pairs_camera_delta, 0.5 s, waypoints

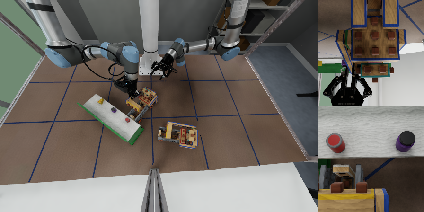R -197 -60 689, -21 62 75, -83 -53 20, 16. L -23 -201 669, -56 82 -12, 82 53 -21, 72. Camera 809, 5 -42 -91

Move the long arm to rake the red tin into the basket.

R: position x=-23 y=+26 z=-30 rotation rx=-5.4 ry=-3.6 rz=+1.0 grip=-16 | L: grip=+1
